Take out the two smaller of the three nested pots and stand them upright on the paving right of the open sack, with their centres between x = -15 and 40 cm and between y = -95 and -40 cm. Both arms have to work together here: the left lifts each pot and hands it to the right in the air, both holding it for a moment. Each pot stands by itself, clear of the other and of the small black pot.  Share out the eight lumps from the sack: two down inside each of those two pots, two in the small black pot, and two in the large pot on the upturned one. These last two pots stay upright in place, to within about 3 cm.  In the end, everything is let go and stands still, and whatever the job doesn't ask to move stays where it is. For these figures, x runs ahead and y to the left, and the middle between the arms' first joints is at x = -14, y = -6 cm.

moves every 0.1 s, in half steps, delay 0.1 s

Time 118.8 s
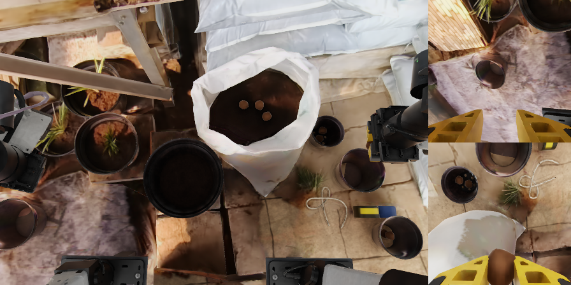C578 R583643277506600496491497401015 L408626265461592507588540475026

R588614466496522515500
R574632464490518515500
R560644462488516518500
R531652464490510517500
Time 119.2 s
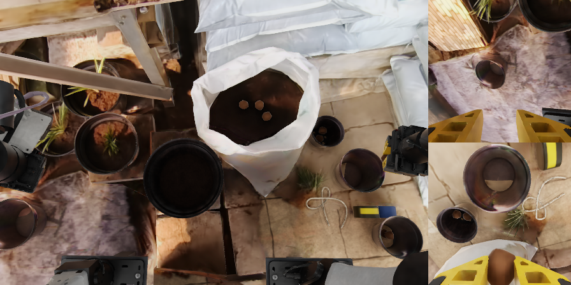C578 R599663274500600494475494403015 L408626265461592507588540475026

R514656468492506515500
R497640480495500511500
R494624489501496508500
R493596495504496503500
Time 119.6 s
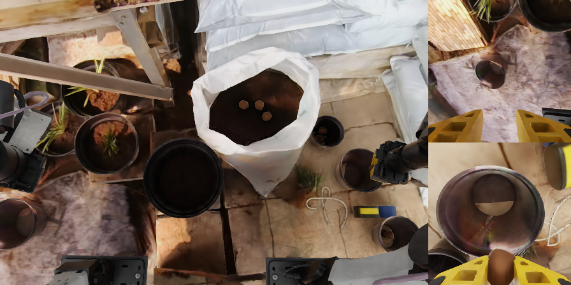C578 R603687273498600493471493405015 L408626265461592507588540475026

R493580495503496504500
R491568491501496504500
R490564489501496504500
R486560486499496506500
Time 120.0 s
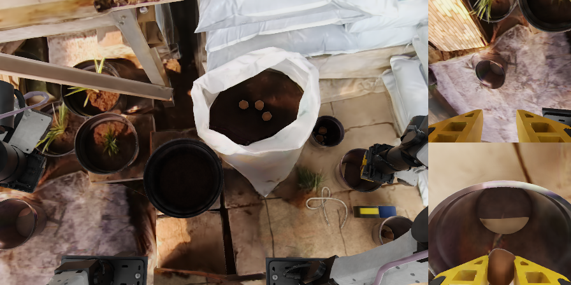C578 R605699275500600497471497404015 L408626265461592507588540475026

R486558484499496506500
R489552489501496504500
R493546493504496501500
R493530491
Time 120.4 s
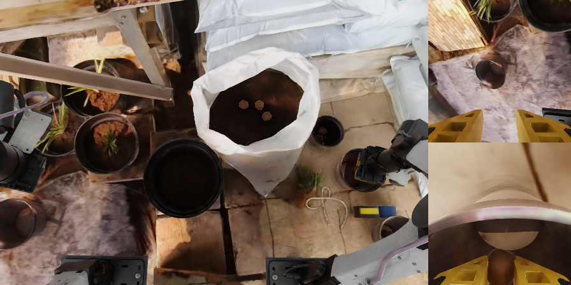C578 R605707276501600499471499404015 L408626265461592507588540475026

R488518485499496504500
R486510484499496506500
R488510485499496506500
R488508485499496506500
